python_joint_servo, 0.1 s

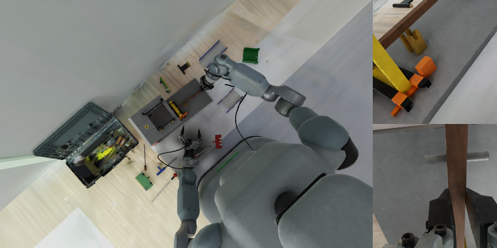R joints -45 65 6 69 142 10 72, 440 -195 66, 2 34 -94, -100 9 1, 12. L joints 76 -61 14 -73 15 -29 -8, 309 9 90, 65 -71 -28, -75 -54 -38, 101. Camera 294 68 1283, 4 -4 -100, -68 -74 0
right.servo_j([-0.786, 1.133, 0.112, 1.199, 2.486, 0.175, 1.262])
right.gripper.move(0.012)
left.servo_j([1.323, -1.057, 0.241, -1.283, 0.263, -0.512, -0.133])
left.gripper.move(0.101)

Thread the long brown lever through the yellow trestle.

right.servo_j([-0.780, 1.164, 0.093, 1.212, 2.468, 0.209, 1.259])
right.gripper.move(0.000)
left.servo_j([1.314, -1.049, 0.261, -1.283, 0.252, -0.509, -0.147])
